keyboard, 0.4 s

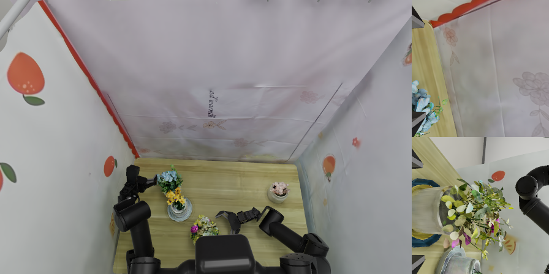R 66 1263 157, -91 23 -34, -35 0 94, 106. L -288 1082 403, 20 56 80, 97 1 -26, 107. Camera 1329, 1 87 49, 100 -1 0

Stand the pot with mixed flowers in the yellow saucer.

esc
